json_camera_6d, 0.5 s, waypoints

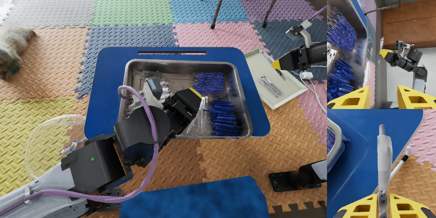R 386 -155 542, -62 7 78, 71 -38 59, 7. L 68 -24 376, 64 -57 51, 23 -49 -84, 23. Camera 474, 5 -45 -89
{"right": {"position": [0.386, -0.155, 0.542], "rotation": [-0.340, -0.922, -0.184, 0.710, -0.380, 0.593], "gripper": 0.007}, "left": {"position": [0.068, -0.024, 0.376], "rotation": [-0.732, -0.657, 0.182, 0.234, -0.493, -0.838], "gripper": 0.023}}

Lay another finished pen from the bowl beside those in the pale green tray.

{"right": {"position": [0.520, -0.156, 0.713], "rotation": [-0.448, -0.893, 0.032, 0.833, -0.404, 0.379], "gripper": 0.000}, "left": {"position": [0.068, -0.024, 0.376], "rotation": [-0.731, -0.658, 0.181, 0.234, -0.491, -0.839], "gripper": 0.023}}
